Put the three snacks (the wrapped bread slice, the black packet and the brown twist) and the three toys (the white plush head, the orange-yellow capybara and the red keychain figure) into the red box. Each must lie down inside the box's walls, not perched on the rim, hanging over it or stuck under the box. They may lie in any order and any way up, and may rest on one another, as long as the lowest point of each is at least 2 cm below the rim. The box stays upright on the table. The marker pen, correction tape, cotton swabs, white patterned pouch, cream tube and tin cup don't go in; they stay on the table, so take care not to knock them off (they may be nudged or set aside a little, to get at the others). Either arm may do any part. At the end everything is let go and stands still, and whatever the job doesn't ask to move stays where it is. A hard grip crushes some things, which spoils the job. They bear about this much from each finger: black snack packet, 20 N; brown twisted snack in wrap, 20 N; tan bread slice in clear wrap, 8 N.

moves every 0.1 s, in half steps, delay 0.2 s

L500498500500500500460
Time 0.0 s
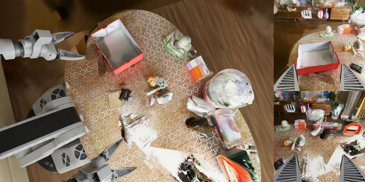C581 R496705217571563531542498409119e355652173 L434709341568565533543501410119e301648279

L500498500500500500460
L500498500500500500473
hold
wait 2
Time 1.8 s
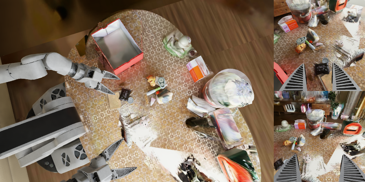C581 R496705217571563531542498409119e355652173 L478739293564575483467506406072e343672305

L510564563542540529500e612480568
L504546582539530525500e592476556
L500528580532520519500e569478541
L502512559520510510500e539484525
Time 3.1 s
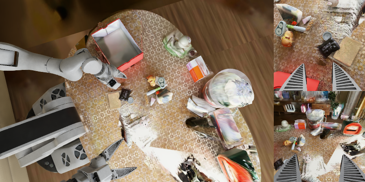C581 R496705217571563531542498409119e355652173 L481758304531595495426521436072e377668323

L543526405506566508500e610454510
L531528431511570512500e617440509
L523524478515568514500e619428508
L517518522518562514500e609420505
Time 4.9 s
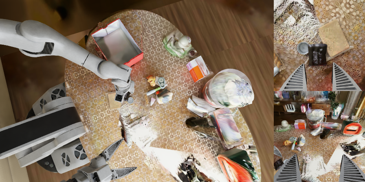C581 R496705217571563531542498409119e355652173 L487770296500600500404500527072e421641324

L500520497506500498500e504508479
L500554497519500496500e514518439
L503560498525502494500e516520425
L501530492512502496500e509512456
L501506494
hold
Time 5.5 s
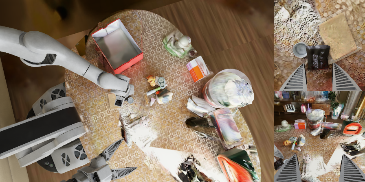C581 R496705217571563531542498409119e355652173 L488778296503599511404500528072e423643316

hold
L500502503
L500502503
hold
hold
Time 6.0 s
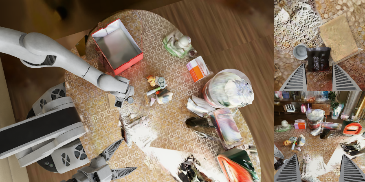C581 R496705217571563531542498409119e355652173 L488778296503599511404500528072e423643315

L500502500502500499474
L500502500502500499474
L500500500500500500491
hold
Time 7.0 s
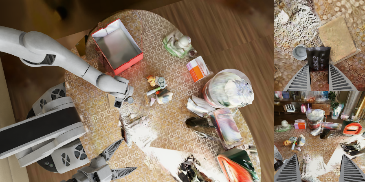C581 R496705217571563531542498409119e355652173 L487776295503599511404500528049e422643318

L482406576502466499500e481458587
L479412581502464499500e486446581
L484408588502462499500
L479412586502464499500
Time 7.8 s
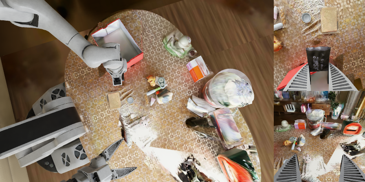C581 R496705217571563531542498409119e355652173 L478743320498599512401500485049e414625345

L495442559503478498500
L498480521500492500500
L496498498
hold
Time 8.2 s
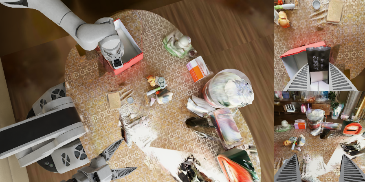C581 R496705217571563531542498409119e355652173 L475731334496599512406501467049e411614353

hold
hold
hold
hold
hold
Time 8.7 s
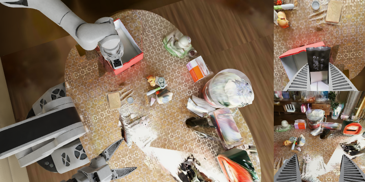C581 R496705217571563531542498409119e355652173 L475731334496599512406500466049e411614353

hold
L502504506e500502500
L504518519502498499500e500508497
L508538537e499516496
L505558554501496502500e500524493
L502572569501494502500e500532490
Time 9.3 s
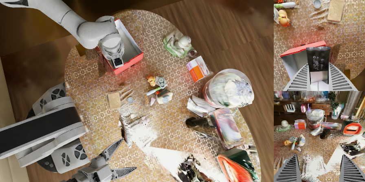C581 R496705217571563531542498409119e355652173 L476732336496599512406501466049e411615353

L494584575500494503500e497536490
L483594580500492503500e496540488
L471600582500492503500e495542486
L460600580498492501500e492540486
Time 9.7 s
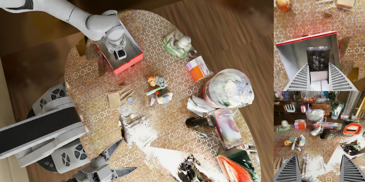C581 R496705217571563531542498409119e355652173 L477746352495599513408500462049e410620352

L449596576498492501500e490538487
L443586571500492500500e490536487
L442576559500492500500e490534487
L447564550498494501500e493528488
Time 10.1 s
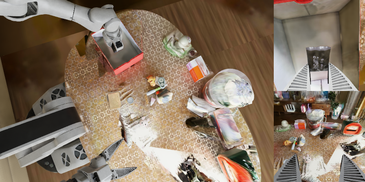C581 R496705217571563531542498409119e355652173 L469765369494599512410500456049e408627350

L455548534498496501500e496524488
L472530516e495514494
L488514504e498506497
L497506500
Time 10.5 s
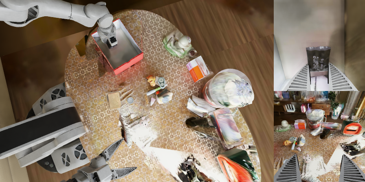C581 R496705217571563531542498409119e355652173 L461775379494599511412500452049e407632348

L500504497
L500504497
L500504497
L499504498
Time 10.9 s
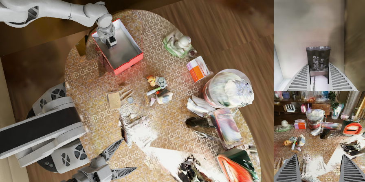C581 R496705217571563531542498409119e355652173 L459776379494599511412500452049e407632348

hold
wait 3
L500500500500498500516
L500500500500498500516
L500500500500500500509
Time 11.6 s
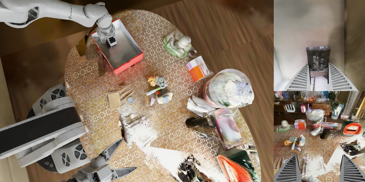C581 R496705217571563531542498409119e355652173 L459777379494599511412500452052e407633347

hold
hold
hold
L500470497
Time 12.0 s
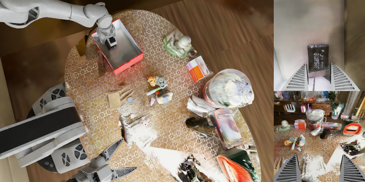C581 R496705217571563531542498409119e355652173 L459777379494599511412500452063e407633347

L501440494
L502410496499506498500
L505392494498512497500
L507388490496516495500
L510390483496516495500
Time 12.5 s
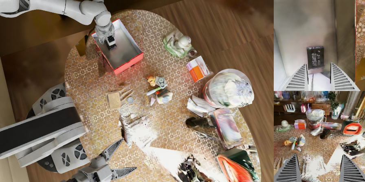C581 R496705217571563531542498409119e355652173 L459765375494599509410499455063e400626355

L508394471496516498513e467432533
L509396463496516498513e475430526
L514398449496516495507
L514406439495516494500
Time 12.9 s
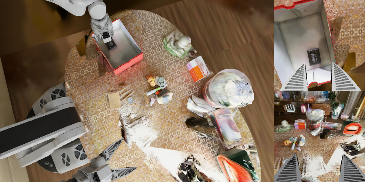C581 R496705217571563531542498409119e355652173 L460745368496600505406498467071e391615363

L505448464498510497500
L504480495e500480503
L501496504e506488501
L508490507
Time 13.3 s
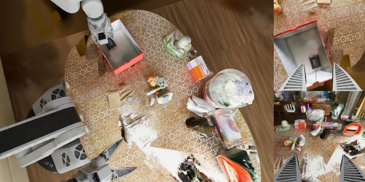C581 R496705217571563531542498409119e355652173 L461731358499600502403499476075e388607366

L505494504
L502496503
hold
hold
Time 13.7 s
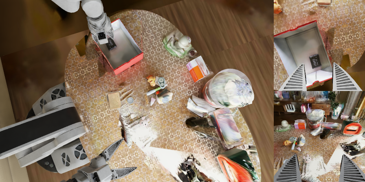C581 R496705217571563531542498409119e355652173 L462731358499600503403500475075e388606366

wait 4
L505510486497500500500e508504497
L520532447493502498500e526514491
L542560396489504496500e552530479
L549582350485504494500e573542465
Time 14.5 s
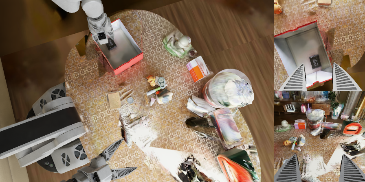C581 R496705217571563531542498409119e355652173 L463732357500600502403500475075e390607365

L545596318484504495500e583552450
L536598305486504495500e587556436
L518598301489506496500e588556424
L502590313495506496500e580552417
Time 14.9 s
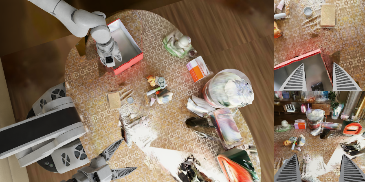C581 R496705217571563531542498409119e355652173 L472748327504600492403502477075e403615358

L495574338498506497500e569546415
L488560364500506497500e554538422
L487544400500506497500e540528437
L487526437e523516460
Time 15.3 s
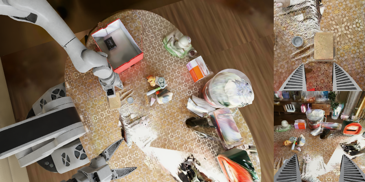C581 R496705217571563531542498409119e355652173 L472766293507599489402504479075e418624343

L495510474e510508483
L498504491
L498502497
hold
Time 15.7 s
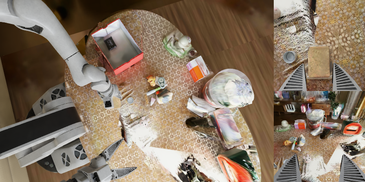C581 R496705217571563531542498409119e355652173 L470770283507599489402505482075e422627336

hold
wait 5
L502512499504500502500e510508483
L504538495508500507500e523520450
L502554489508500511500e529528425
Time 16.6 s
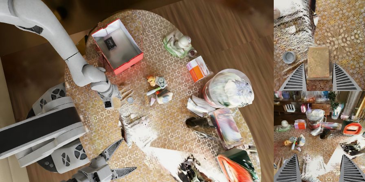C581 R496705217571563531542498409119e355652173 L470771283507599489402505481075e423628334

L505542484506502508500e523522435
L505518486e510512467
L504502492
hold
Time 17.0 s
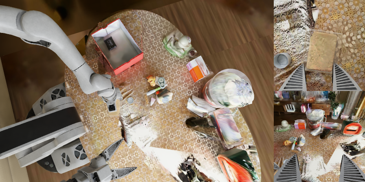C581 R496705217571563531542498409119e355652173 L470779282501600494402500481075e427631324

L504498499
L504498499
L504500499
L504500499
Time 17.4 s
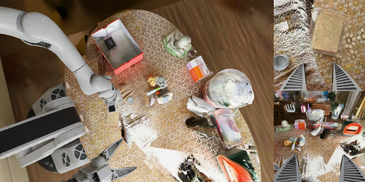C581 R496705217571563531542498409119e355652173 L470779281501600494402500481075e427632323

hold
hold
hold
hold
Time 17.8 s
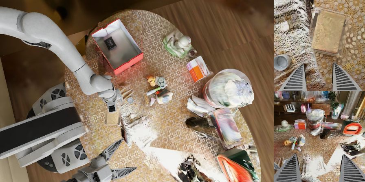C581 R496705217571563531542498409119e355652173 L471779281501600494402500482075e427631323

L497472482
L496444465
L497456467500504500500
L498482477500508500500
L494494475498510501500
L495494474497510500500
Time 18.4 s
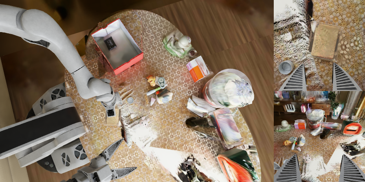C581 R496705217571563531542498409119e355652173 L470772275501600494401500484075e428629324

L498494474497510500500
L498496477498510501500
L499496478497508500500
L500498483499506498500
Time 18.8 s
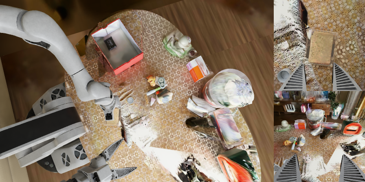C581 R496705217571563531542498409119e355652173 L469771269500600492400499490075e429628322

L498500484500506500500
L498502484500508500500
L499502488499506498500
L500500490499506498500
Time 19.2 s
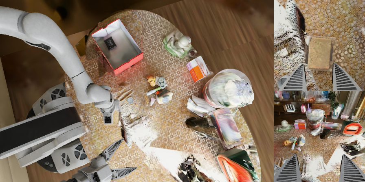C581 R496705217571563531542498409119e355652173 L469771265500600490400499495075e430628320

L498502491
L498502491500504500500
L500502493
L498502494500504500500
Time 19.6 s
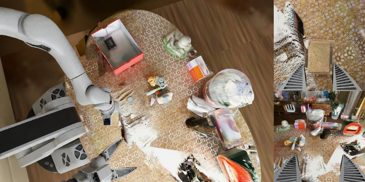C581 R496705217571563531542498409119e355652173 L469771263500599490400500498075e430628319

L498502494
L498502494498504501500
L498502494
L498502494500504500500
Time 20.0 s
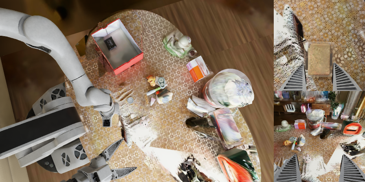C581 R496705217571563531542498409119e355652173 L469771261500599489400500500075e431628318

L498502494
L498502494500504500500
L498502494
L498502494500504500500
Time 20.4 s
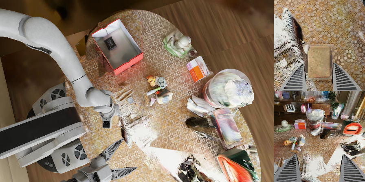C581 R496705217571563531542498409119e355652173 L469771259500599488400500503075e431628317

hold
hold
L498502504
L498502504
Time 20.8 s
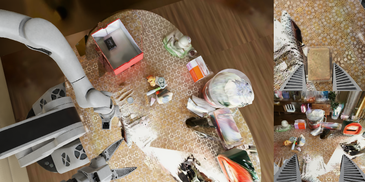C581 R496705217571563531542498409119e355652173 L468771258499599488400500505075e431628316

hold
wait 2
L502516499e498510491
L502546496e494526472
L494554492e492532466
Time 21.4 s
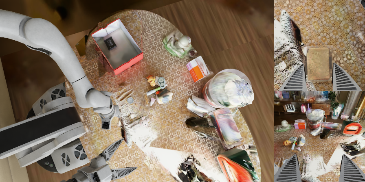C581 R496705217571563531542498409119e355652173 L469772258500599488400500505075e431629316

L493530490e496520481
L497508492
L499502496
hold
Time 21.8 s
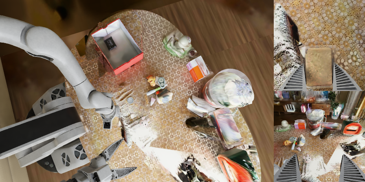C581 R496705217571563531542498409119e355652173 L468779258499599488400500505075e430632312

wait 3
L500500500500500500490
L500500500500500500490
L500500500500500500495
hold
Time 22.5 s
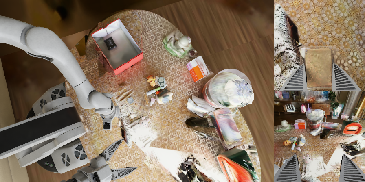C581 R496705217571563531542498409119e355652173 L468779258499599488400500505070e430633311

hold
hold
L500500500500500500494
L500500500500500500494
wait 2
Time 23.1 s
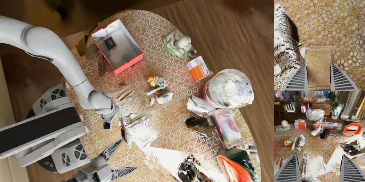C581 R496705217571563531542498409119e355652173 L468779258499599488400500505061e430633312

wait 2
L500480503
L500460507
L506426531500492500500
L508402547501482502500
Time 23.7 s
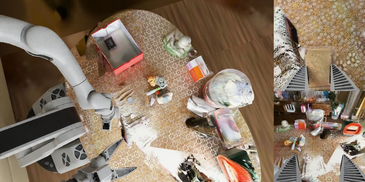C581 R496705217571563531542498409119e355652173 L468777257499599488400500506060e431631314

L511396567503480500500
L511400574502480499500
L511404582500480500500
L511408587501480502500
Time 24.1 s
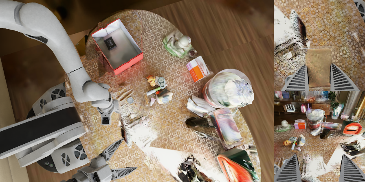C581 R496705217571563531542498409119e355652173 L469758265500599488400500496060e430621326

L505446556503486500500
L501482524
L494498505
L497498502
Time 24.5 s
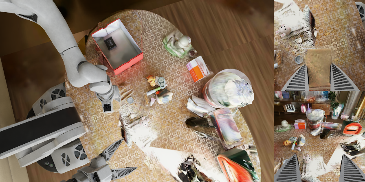C581 R496705217571563531542498409119e355652173 L471745277502599489401501486060e427612338

L496498501
L496498501
hold
hold
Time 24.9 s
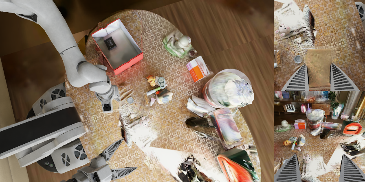C581 R496705217571563531542498409119e355652173 L471745277502599489401500486060e426612338

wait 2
L505506536501496502500e494490512
L514520628504480499500e477466540
L527524735508458497500e453440571
L544502807506440488500e429424586
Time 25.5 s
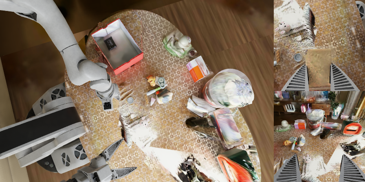C581 R496705217571563531542498409119e355652173 L470746283501599489402499482060e425610341

L538488699503460488500e449450556
L537470695501456482500e445452549
L522466712499448478500e433452551
L525460696503456480500e439460541
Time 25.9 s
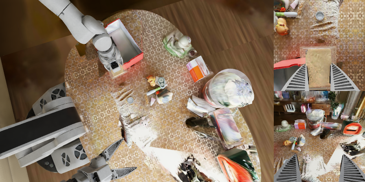C581 R496705217571563531542498409119e355652173 L475748326508600495411505455060e416600352

L519474581502482489500e473482518
L506492518
hold
hold
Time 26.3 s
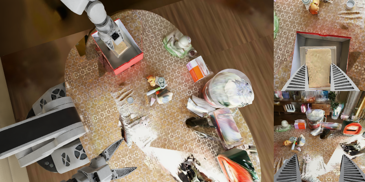C581 R496705217571563531542498409119e355652173 L478743356520598498426513434060e406594359

hold
hold
L501506502e502504499
L504520505498500501500e512514493
L504540509498500504500e527530482
